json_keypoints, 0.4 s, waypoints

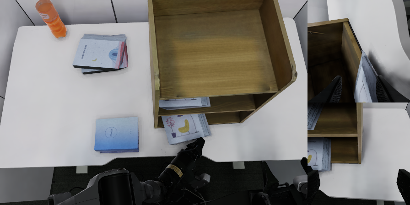R 101 -300 259, 86 7 -50, 6 -100 -2, 99. L 195 -110 58, 67 -62 -40, -20 37 -91, 42. Camera 46 31 957, 32 1 -95, -3 -100 -2
{"right": {"points": [-2.0, -308.2, 319.0, 97.6, -240.6, 260.2, 105.3, -359.5, 257.3]}, "left": {"points": [114.6, -35.5, 105.9, 189.3, -98.5, 29.7, 201.5, -121.5, 85.8]}}

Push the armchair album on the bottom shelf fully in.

{"right": {"points": [-1.9, -308.3, 319.0, 97.6, -240.7, 260.2, 105.3, -359.6, 257.3]}, "left": {"points": [133.7, -29.3, 102.9, 208.1, -92.7, 26.7, 220.2, -115.9, 83.1]}}
